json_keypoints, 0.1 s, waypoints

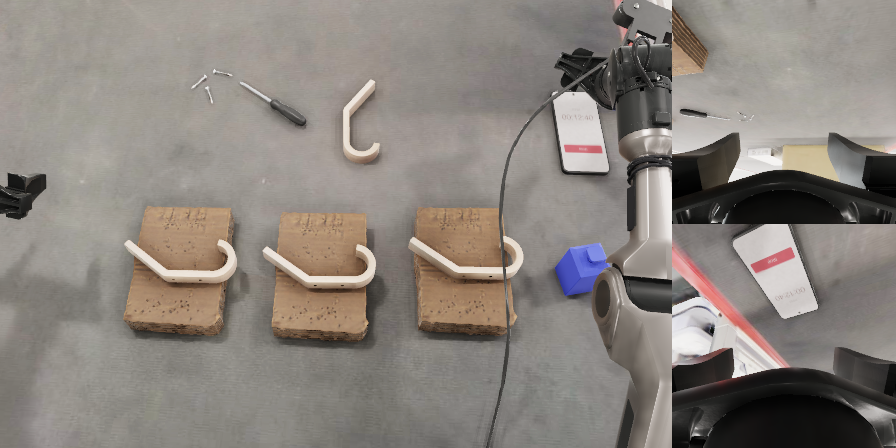R 610 -398 164, 53 -23 -82, 42 91 2, 85. L 447 415 169, 71 -20 -68, 24 97 -4, 86. Camera 15 -15 868, 47 0 -88, 1 -100 0
{"right": {"points": [546.4, -371.1, 262.3, 588.1, -446.0, 163.2, 631.8, -350.2, 165.1]}, "left": {"points": [362.5, 438.5, 250.4, 459.8, 465.8, 166.9, 434.7, 363.4, 170.9]}}

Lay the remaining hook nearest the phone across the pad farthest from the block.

{"done": true}
